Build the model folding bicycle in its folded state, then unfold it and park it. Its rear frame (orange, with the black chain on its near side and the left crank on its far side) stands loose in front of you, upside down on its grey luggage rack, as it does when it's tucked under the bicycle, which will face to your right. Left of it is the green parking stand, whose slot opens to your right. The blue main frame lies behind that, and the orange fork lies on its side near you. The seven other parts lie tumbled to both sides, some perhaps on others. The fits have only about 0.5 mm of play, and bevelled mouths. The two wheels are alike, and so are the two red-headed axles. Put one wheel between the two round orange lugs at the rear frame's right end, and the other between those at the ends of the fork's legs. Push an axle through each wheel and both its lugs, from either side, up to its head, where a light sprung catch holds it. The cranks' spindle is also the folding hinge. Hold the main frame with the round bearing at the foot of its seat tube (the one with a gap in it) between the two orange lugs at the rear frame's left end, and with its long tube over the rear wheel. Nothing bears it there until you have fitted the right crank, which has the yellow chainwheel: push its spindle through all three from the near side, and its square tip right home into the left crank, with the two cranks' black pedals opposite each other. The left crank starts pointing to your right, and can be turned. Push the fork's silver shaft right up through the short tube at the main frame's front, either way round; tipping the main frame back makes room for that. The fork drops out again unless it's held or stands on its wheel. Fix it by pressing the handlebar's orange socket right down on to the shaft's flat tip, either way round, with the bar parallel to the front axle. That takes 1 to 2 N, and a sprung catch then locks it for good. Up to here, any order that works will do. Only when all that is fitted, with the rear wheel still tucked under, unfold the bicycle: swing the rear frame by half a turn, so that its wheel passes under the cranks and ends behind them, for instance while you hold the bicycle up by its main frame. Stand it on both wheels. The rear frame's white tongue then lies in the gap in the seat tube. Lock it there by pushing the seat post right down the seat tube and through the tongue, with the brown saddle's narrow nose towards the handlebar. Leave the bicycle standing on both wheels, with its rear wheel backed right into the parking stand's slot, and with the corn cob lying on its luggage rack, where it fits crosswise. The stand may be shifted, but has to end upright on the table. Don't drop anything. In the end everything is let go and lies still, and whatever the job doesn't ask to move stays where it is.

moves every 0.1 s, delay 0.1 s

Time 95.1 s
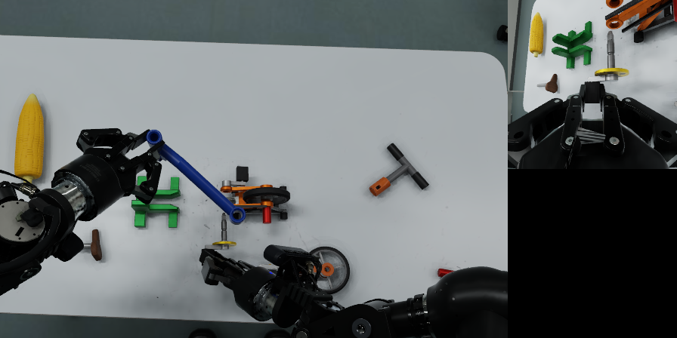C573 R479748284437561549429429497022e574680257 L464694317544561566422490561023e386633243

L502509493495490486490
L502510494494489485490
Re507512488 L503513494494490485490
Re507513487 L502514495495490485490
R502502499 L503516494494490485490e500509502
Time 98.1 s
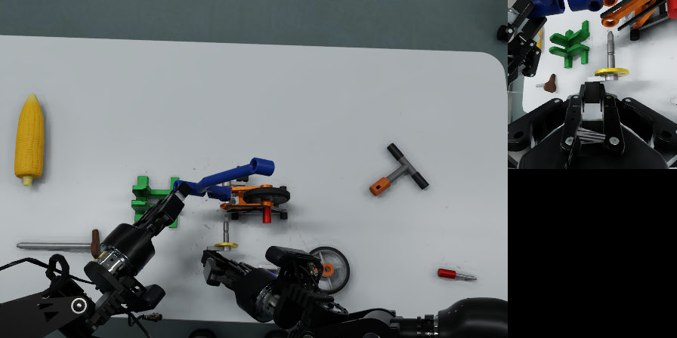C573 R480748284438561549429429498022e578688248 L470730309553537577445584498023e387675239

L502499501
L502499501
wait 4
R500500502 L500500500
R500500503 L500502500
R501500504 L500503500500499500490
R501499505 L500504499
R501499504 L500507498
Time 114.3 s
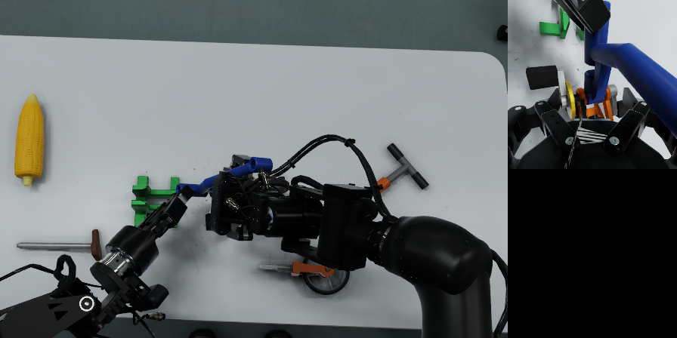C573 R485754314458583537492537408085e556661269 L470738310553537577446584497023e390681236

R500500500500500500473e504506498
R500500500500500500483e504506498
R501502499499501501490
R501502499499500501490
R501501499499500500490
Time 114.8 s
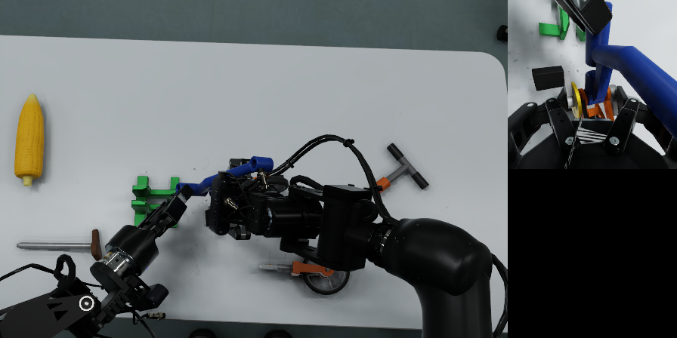C573 R485754315458583537492538408069e557662268 L470738310553537577446584497023e390681236

hold
R501501499
hold
hold
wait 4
R501501500500500500517
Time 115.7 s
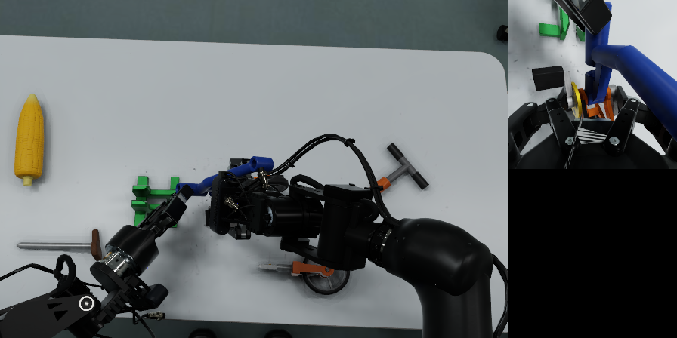C573 R485754315458583537492538408069e557662268 L470738310553537577446584497023e390681236

R501501500500500500517
R499500500500500500512
R498498501
R498498501
R498498501
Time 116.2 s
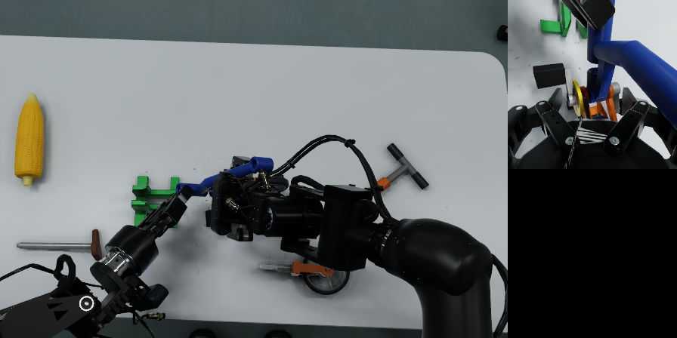C573 R486755314458583537492537407084e557662268 L470738310553537577446584497023e390681236

R499499501
R504493498
R510488495
R516487496500503502500
R518489498500505503500
R520491498499504502500
R520491497499503502500
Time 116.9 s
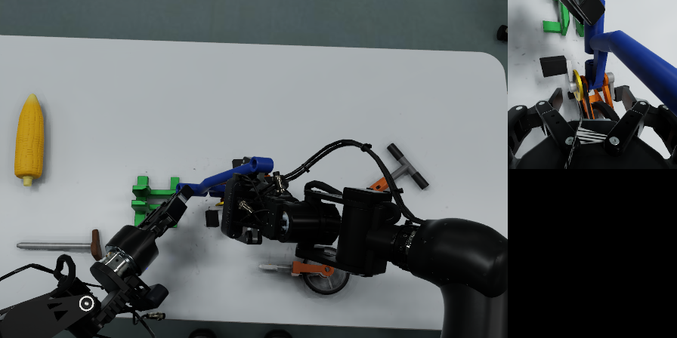C573 R491749312457582538488537408084e565659267 L470738310553537577446584497023e390681236

R518491500499507505500
R515491503498511508500
R517491502497512508500
R519489501497512508500
R526487501498508506500
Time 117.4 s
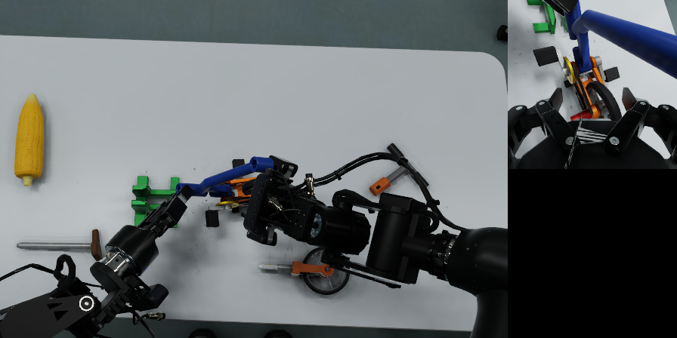C573 R498744312454578543470532410084e575657264 L470738310553537577446584497023e390681236

R531487501499504502500
R528488503
R522490501
R519493499
R517495498
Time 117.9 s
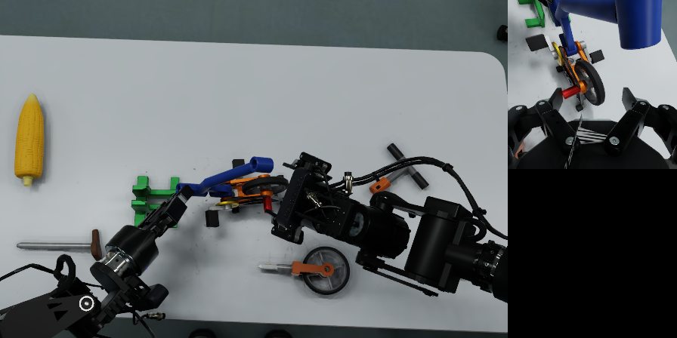C573 R510738312454577544464530411084e586653259 L470738310553537577446584497023e390681236

R515496498
R512497498
R510498499
R508498499
R508498498
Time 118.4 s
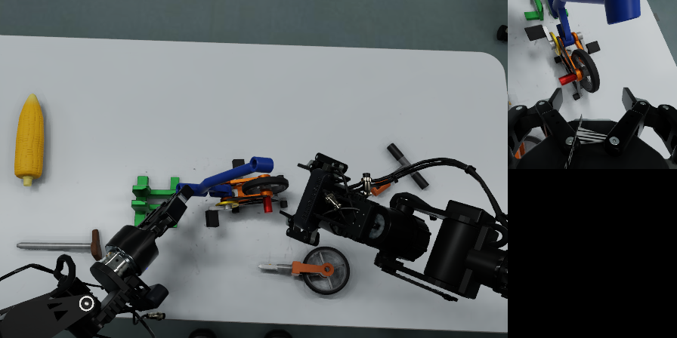C573 R516736311454577545464530412084e590650256 L470738310553537577446584497023e390681236

R508497498
R508498499
R505499500
R502500499
hold
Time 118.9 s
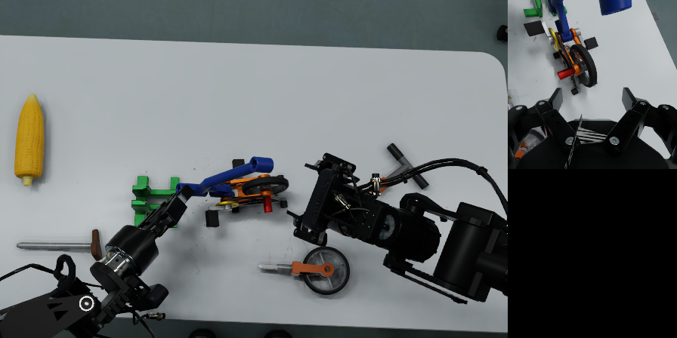C573 R518735311454577545464530412084e592649255 L470738310553537577446584497023e390681236

hold
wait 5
R514504494497501493494
R528508488495501486494
R531507486494501484485
R531506486494501483488
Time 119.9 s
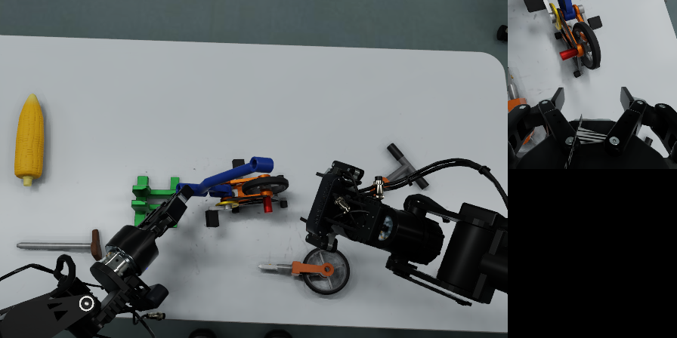C573 R526738307465585541467529410077e592646255 L470738310553537577446584497023e390681236

R530506486494500483492
R529507486494500484500
R529507485493500484489
R529507485493500484489
R529507486493500484482
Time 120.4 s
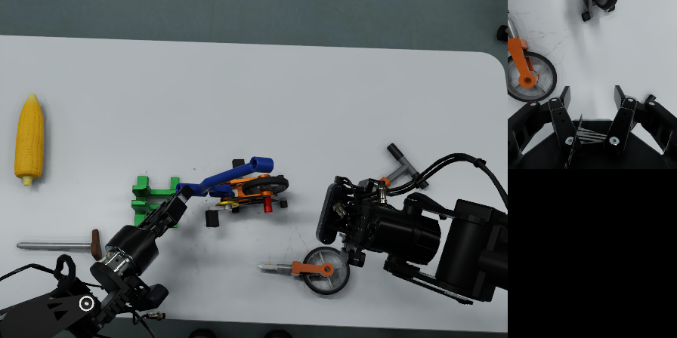C573 R543742298494596529475527407061e589641256 L470738310553537577446584497023e390681236

R529508486492500484487
R529508486492500484482e477488512
R530508486492500484488e473488513
R530506489493499483489
R530507487492500483495
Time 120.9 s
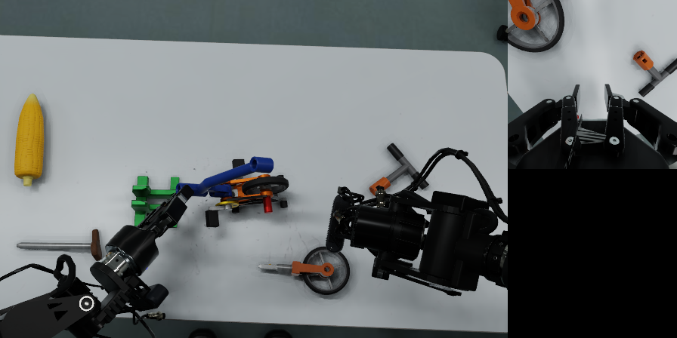C573 R560746290523596513480518404036e580637261 L470738310553537577446584497023e390681236

R529508486491500484500
R530508486491500484500e466500512
R516505491495500491500e471496509
R513503497497498492500
R518504494495500490500
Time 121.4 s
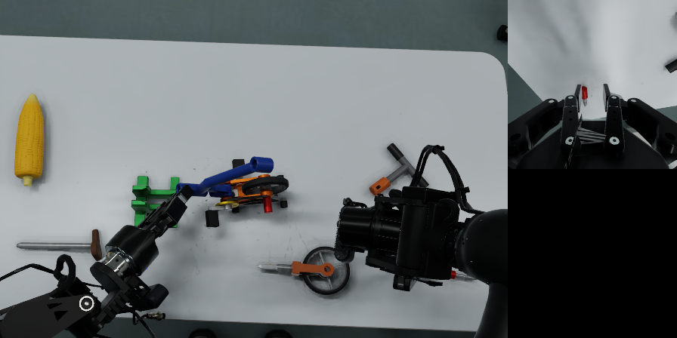C573 R574749283546589500483509402033e568638266 L470738310553537577446584497023e390681236

R518506490494500490500e474507506
R509504495496500495500e476501504
R507502498497499496500
R508502498498500495500
R508503495497500495500
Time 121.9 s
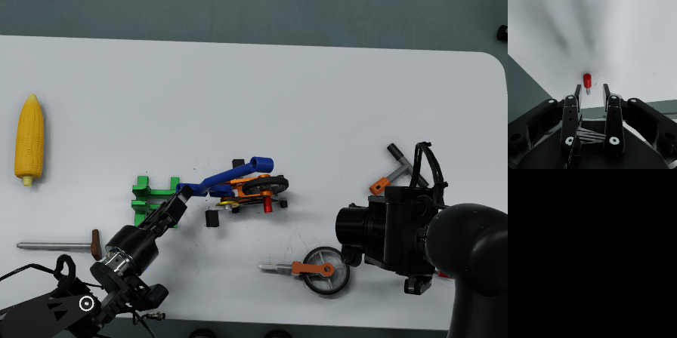C573 R581751280557582493483504402033e559640269 L470738310553537577446584497023e390681236

R507503495497500496500e482504502
R506503497498500497500e482503502
R505501500498499497500
R505502498498500497500
R505503497498500497500
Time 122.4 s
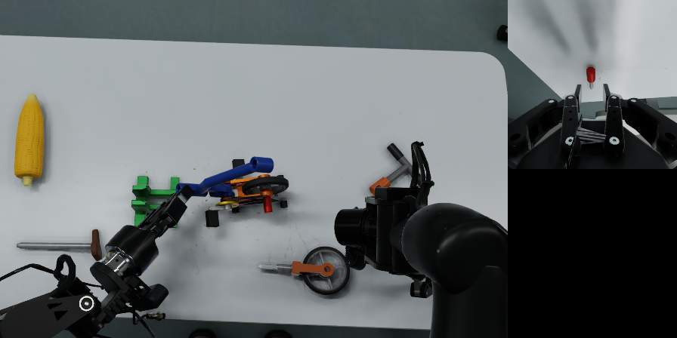C573 R585752277562578489482500402033e554642270 L470738310553537577446584497023e390681236

R503502497
hold
hold
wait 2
R502508499
R505513499
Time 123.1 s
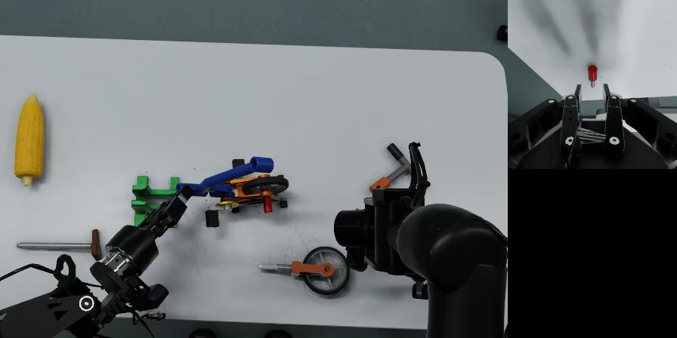C573 R586753277563576488482499402033e553644270 L470738310553537577446584497023e390681236

R506514499
R504511499
R503508499
R502507499
R503507500
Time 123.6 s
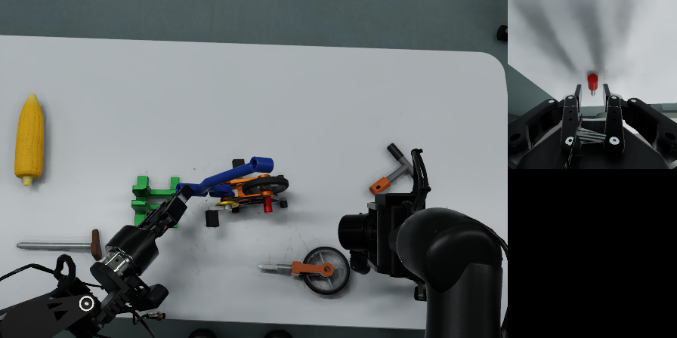C573 R589758276564576488482499402033e554649270 L470738310553537577446584497023e390681236

R503507500
R502507500
R501505499
R501503499
R500501500500500500473
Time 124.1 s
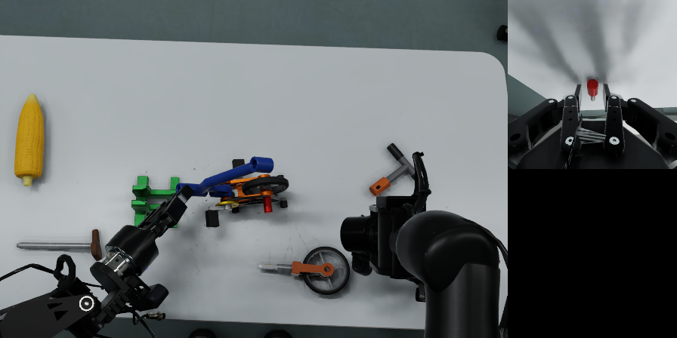C573 R590761276564576488482499402033e555652270 L470738310553537577446584497023e390681236

R500501501500500500473
R500501500500500500485
R500500500500500500492
R499500500500500500492
R499500500500500500492
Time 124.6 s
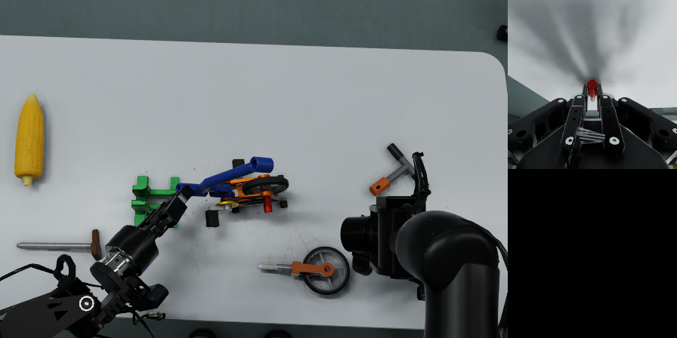C573 R590761276564576488482499402015e555650270 L470738310553537577446584497023e390681236

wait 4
R495485500500500505490
R489469500500499509490
R485472504502500513490
R480485504502500517490
R479490501501500518490
R479490501501500518490
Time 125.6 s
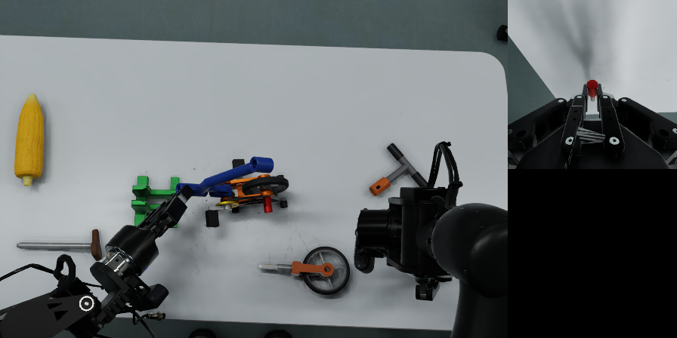C573 R581752276545589489485496401015e561636268 L470738310553537577446584497023e390681236

R479490501502500519490
R479490501502500519490
R479491501501501518490
R479491502502500518490
R479491501502500518490
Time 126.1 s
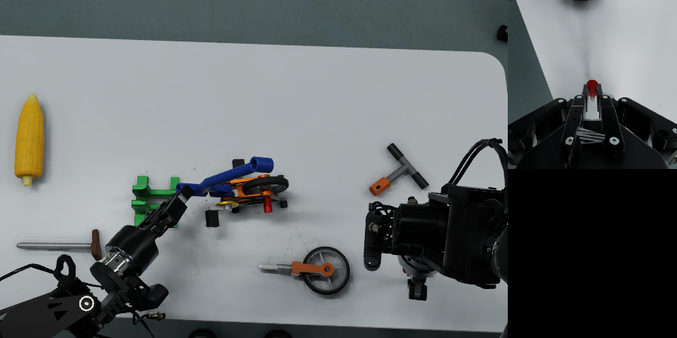C573 R569748276513599492488494401015e573627262 L470738310553537577446584497023e390681236

R479491500501500518490
R479491501502500518490
R479491501502500518490
R479491500502500519490
R480492500502501518490
